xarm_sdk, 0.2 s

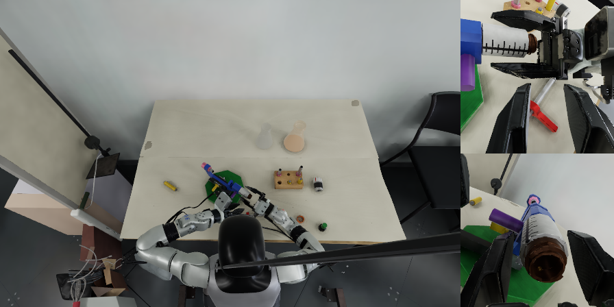R 309 -26 102, 57 81 16, 67 -56 49, 44. L 240 -3 117, 38 -83 -41, -77 -53 35, 27. Camera -96 17 1053, 53 1 -85, -3 -100 -3
right.set_servo_cartesian([308.7, -26.3, 102.5, 71.7, -59.2, 160.7])
right.set_gripper_position(449)
left.set_servo_cartesian([240.1, -2.8, 117.1, 139.7, -57.3, -20.3])
left.set_gripper_position(274)

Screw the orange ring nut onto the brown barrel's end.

right.set_servo_cartesian([287.3, -58.5, 96.7, 73.5, -58.4, 159.9])
right.set_gripper_position(500)
left.set_servo_cartesian([240.2, -2.7, 117.4, 139.7, -57.3, -20.3])
left.set_gripper_position(284)
